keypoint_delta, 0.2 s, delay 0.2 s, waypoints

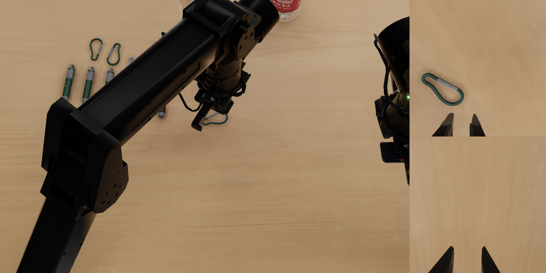R 239 761 266, 0 100 0, 1 0 -100, 19. L -7 821 364, 0 100 1, 50 -1 86, 12. Camera 864, -5 94 35, 100 5 0

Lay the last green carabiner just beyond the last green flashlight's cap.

R499500499501499505500499496 L499503501497501493502501500
